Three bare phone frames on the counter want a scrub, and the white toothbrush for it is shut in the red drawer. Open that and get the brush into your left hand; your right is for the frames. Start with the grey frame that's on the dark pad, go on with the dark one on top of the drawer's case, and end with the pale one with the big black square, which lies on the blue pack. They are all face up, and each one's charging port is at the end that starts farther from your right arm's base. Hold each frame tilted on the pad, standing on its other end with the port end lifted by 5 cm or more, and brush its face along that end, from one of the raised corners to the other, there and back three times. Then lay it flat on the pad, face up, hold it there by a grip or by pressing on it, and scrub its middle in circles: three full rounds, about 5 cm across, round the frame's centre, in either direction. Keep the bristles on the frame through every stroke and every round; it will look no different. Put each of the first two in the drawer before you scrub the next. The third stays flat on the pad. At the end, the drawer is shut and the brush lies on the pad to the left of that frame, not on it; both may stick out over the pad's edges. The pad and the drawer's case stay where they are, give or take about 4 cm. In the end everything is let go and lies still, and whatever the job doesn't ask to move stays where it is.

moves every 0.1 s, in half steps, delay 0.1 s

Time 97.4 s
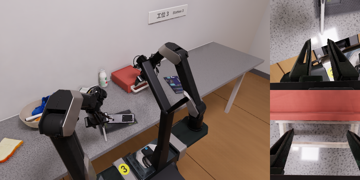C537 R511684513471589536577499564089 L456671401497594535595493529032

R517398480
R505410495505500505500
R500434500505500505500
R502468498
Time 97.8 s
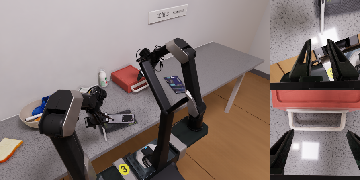C537 R514668509470588537577499564089 L456671401497594535595493529032

R502490498
hold
hold
hold
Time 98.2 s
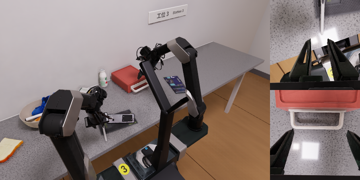C537 R515667509470588537577499564089 L456671401497594535595493529032

hold
hold
hold
hold
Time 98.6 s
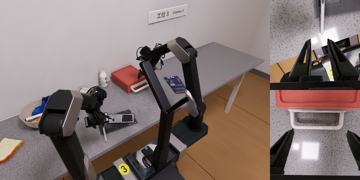C537 R515667509470588537577499564089 L456671401497594535595493529032

hold
hold
hold
hold
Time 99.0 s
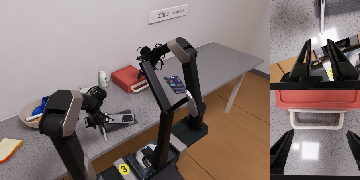C537 R515667509470588537577499564089 L456671401497594535595493529032

hold
hold
hold
hold
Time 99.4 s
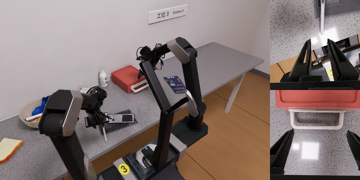C537 R515667509470588537577499564089 L456671401497594535595493529032

done
